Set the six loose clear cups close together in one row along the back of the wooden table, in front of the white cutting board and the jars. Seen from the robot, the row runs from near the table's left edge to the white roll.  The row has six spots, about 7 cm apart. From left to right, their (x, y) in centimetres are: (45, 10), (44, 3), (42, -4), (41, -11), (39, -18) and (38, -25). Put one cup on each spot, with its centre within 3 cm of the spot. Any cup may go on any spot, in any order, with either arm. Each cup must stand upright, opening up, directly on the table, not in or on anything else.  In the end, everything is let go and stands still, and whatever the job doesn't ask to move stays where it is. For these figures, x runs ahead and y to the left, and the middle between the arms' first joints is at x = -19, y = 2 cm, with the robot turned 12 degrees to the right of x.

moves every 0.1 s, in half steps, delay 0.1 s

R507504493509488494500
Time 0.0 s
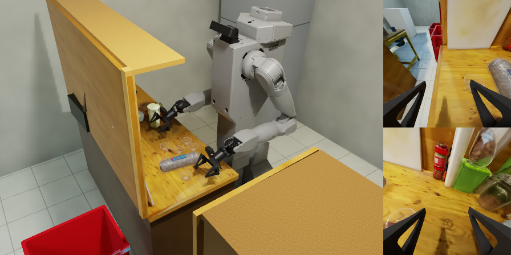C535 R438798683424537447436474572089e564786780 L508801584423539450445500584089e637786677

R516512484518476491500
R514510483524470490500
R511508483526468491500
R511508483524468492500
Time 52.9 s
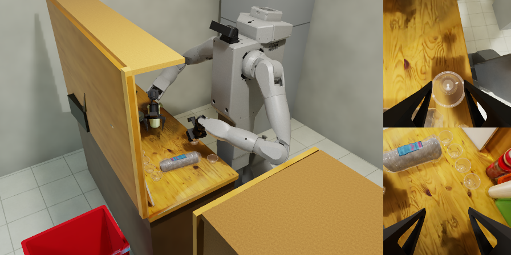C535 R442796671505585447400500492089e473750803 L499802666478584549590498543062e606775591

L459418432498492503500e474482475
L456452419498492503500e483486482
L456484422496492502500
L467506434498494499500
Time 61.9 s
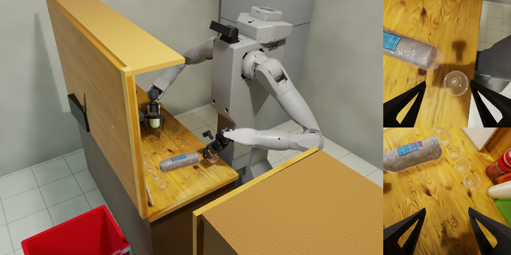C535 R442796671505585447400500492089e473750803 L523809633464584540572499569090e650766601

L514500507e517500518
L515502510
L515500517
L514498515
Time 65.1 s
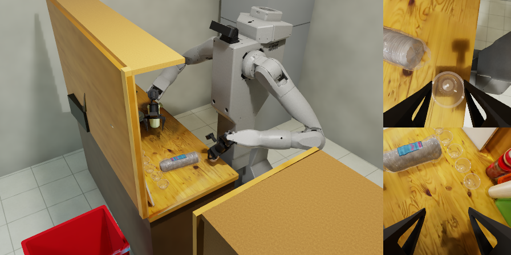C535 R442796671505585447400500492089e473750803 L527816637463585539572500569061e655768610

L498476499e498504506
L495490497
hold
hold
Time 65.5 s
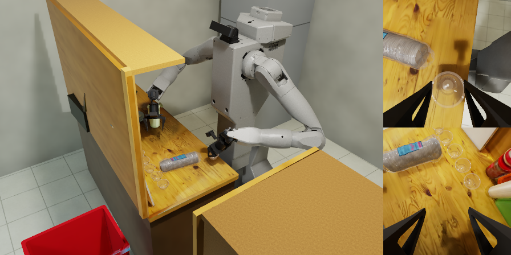C535 R442796671505585447400500492089e473750803 L527811636463585538572500569061e655768609

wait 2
L490500486
L480500472
L465498452
L452496439
L458494448
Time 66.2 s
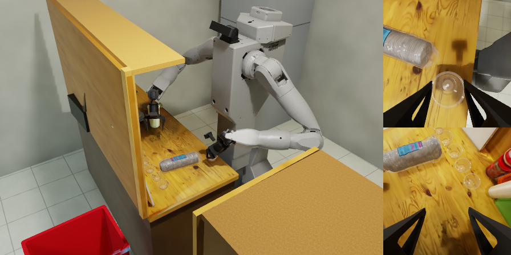C535 R442796671505585447400500492089e473750803 L523812630464585539572499569061e651769607

L458492445e462516489
L458496445e457518488
L447496435
L463494451
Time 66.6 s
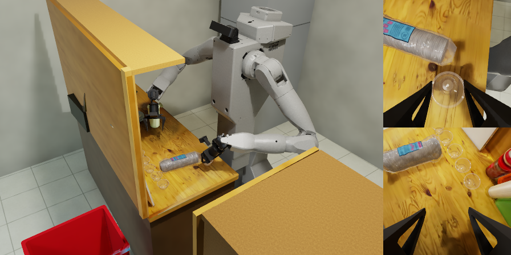C535 R442796671505585447400500492089e473750803 L515812620464585539572499569061e643772604

L462492453
L460494449
L450496435
L463492448
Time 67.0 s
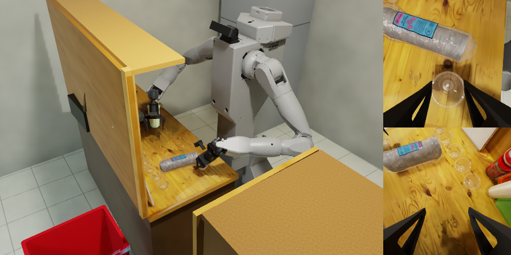C535 R442796671505585447400500492089e473750803 L509812612464585539572499569061e637773600

L462492453
L460494449
L450494438
L462490453
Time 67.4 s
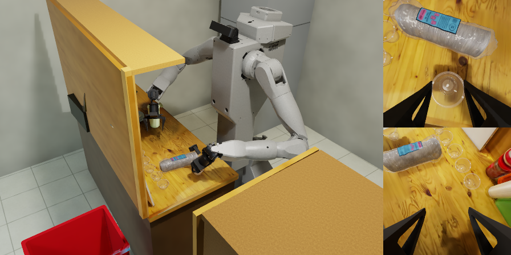C535 R442796671505585447400500492089e473750803 L502812602464585539572499569061e629774596

L461490454
L457494449
L447496440
L461490454
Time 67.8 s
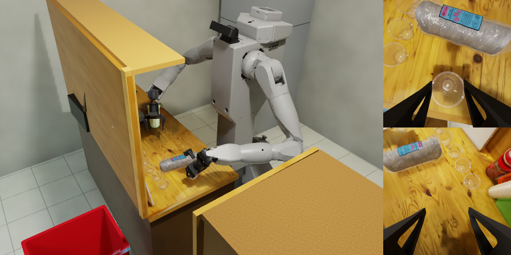C535 R442796671505585447400500492089e473750803 L495812593464585539572499569061e621774593

L457490456
L451494455
L438496449
L454488461
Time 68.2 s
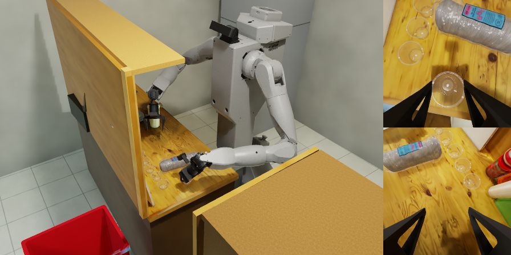C535 R442796671505585447400500492089e473750803 L486812584464585539572499569061e611774590

L455488460
L448494455
L440496450
L441492455
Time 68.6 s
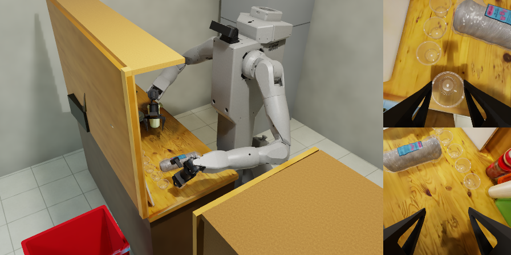C535 R442796671505585447400500492089e473750803 L478812576464585538572499570061e602773588

L452500460
L459506468
L475504480
L485508490
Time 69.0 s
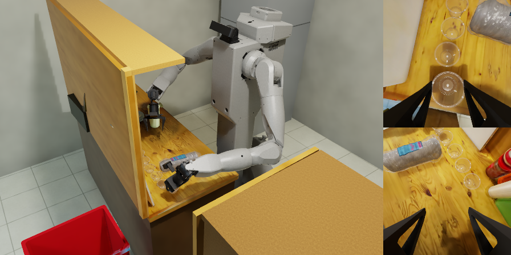C535 R442796671505585447400500492089e473750803 L470813569463585538572500570061e592772586

L492516494
L492520494
L492516497
L493510496
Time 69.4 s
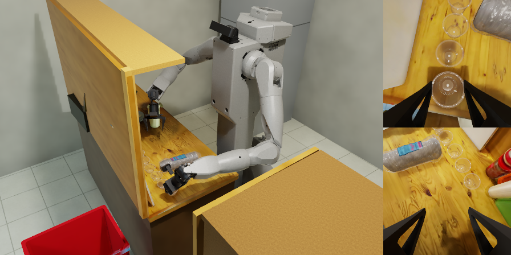C535 R442796671505585447400500492089e473750803 L469817569464585539572498569061e590772587

L494508494
L496510495
L497510498
L497508498
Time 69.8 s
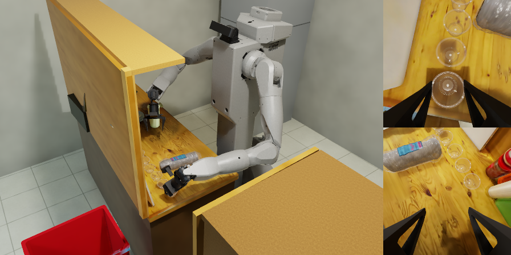C535 R442796671505585447400500492089e473750803 L469819569464585539572499569061e589773588

L497504498
L499502497497500501522
L498500499499500502522
L498500499499500502514
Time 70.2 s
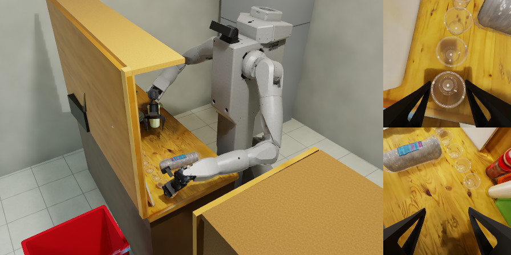C535 R442796671505585447400500492089e473750803 L469820568464585539572499569081e589773588

hold
hold
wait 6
L500482500500500500508
L500464500500500500508
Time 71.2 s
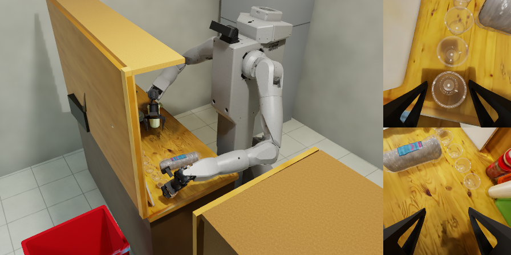C535 R442796671505585447400500492089e473750803 L468819568463585538572500569086e589773587

L509436501500500500505
L518412498
L548408494
L574420497
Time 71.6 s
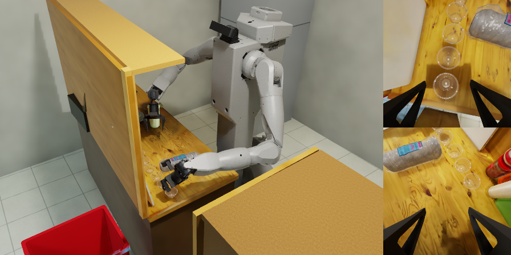C535 R442796671505585447400500492089e473750803 L470804569462584538572501569090e594770585

L575456503
L559490506e559480480
L540502508e543482483
L530494509
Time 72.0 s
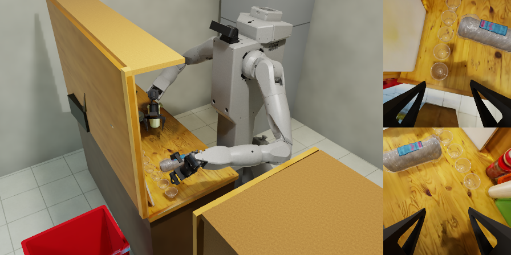C535 R442796671505585447400500492089e473750803 L481797569463584538572501569090e603767581

L524492500
L516496498
L514500500
L515498503
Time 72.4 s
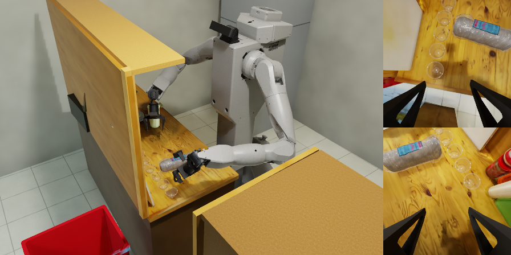C535 R442796671505585447400500492089e473750803 L484796570463585538573501569090e607765579

L518496502e521484487
L519494501e522482486
L519496496
L511500498
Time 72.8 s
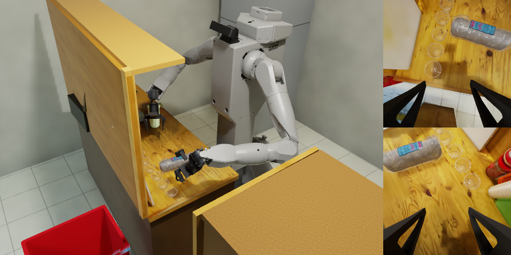C535 R442796671505585447400500492089e473750803 L487794570463585538573501569090e610763578

L506504499
L503502502
hold
L503504502
L503504502
L503504502
hold
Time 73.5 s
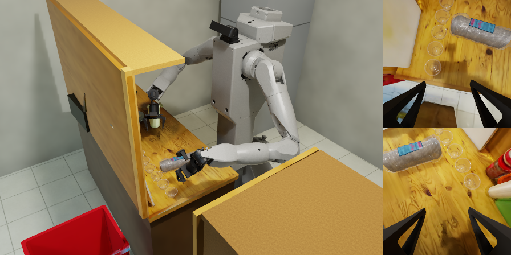C535 R442796671505585447400500492089e473750803 L488794570463585538572500569090e611763578

hold
hold
hold
hold
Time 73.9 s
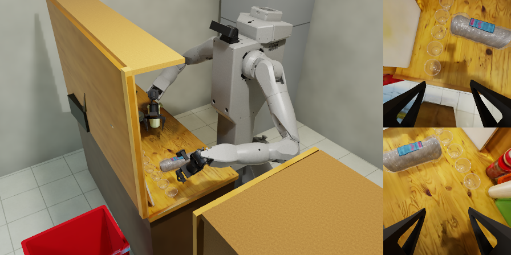C535 R442796671505585447400500492089e473750803 L488794570463585538572500569090e611763578

hold
hold
hold
hold
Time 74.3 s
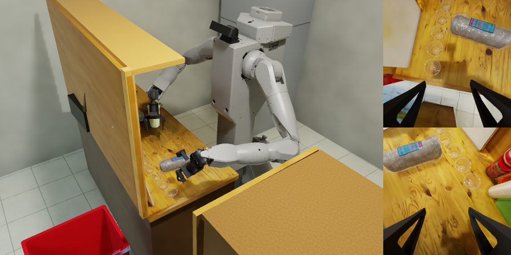C535 R442796671505585447400500492089e473750803 L488794570463585538572500569090e611763578

hold
hold
hold
hold
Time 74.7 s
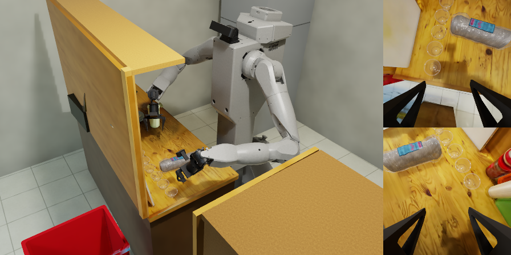C535 R442796671505585447400500492089e473750803 L488794570463585538572500569090e611763578

done
